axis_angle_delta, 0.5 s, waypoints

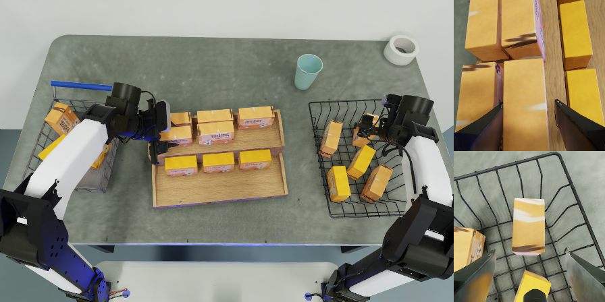R 420 -444 132, 54 -14 -83, -25 -97 0, 61. L 385 123 144, 24 -57 -78, -97 -11 -22, 45. Camera -10 1 883, 43 -2 -90, 0 -100 3

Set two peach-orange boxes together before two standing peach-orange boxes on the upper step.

right position: 0.0 0.0 -0.1; rotation: -0.70 0.54 -0.47 0.2; gripper: 6.2
left position: -0.1 1.3 2.8; rotation: -0.35 0.25 0.91 4.4; gripper: 4.6
